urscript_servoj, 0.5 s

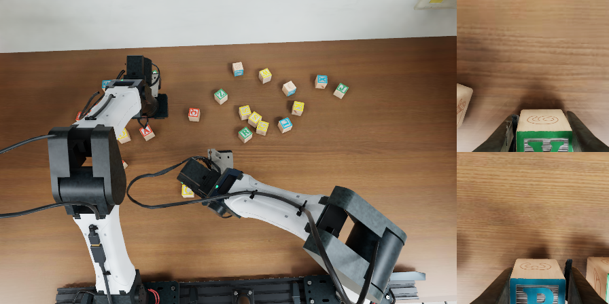R joints 54 111 67 -33 16 51, 262 35 30, 33 2 -94, 3 -100 -1, 29. L joints -3 131 96 -35 -1 -3, 508 226 17, 33 0 -95, 2 -100 0, 29. Camera 69 24 793, 36 -1 -93, -4 -100 -1
servoj([0.9409, 1.9440, 1.1737, -0.5845, 0.2749, 0.8973]) # right
rq_move(177) # right
servoj([-0.0482, 2.2882, 1.6682, -0.6133, -0.0250, -0.0451]) # left
rq_move(177) # left

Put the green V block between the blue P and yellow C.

servoj([0.9396, 1.9569, 1.1692, -0.5867, 0.2853, 0.9021]) # right
rq_move(207) # right
servoj([-0.0654, 2.1315, 1.6593, -0.6878, -0.0316, -0.0594]) # left
rq_move(207) # left
